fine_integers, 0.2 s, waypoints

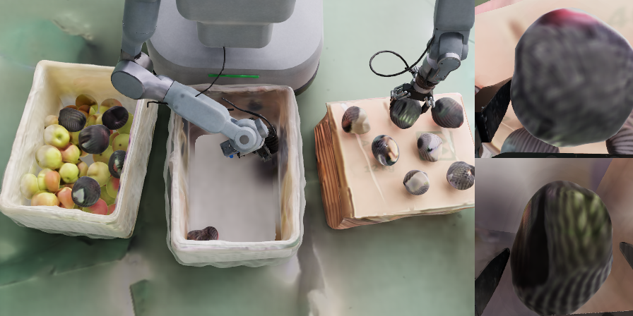R 199 98 77, -33 21 -92, -88 -43 22, 100. L 156 524 237, 19 -15 -97, 16 98 -12, 89. Camera 933 -4 1924, -34 1 -94, -2 100 2
19905,9750,7674,25723,-16805,-6267,10011,15619,52438,23653,2194,29249,-2008,8942

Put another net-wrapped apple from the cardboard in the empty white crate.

20816,9204,12644,25912,-16878,-6371,10016,15807,52839,28491,2093,28985,-2493,4817
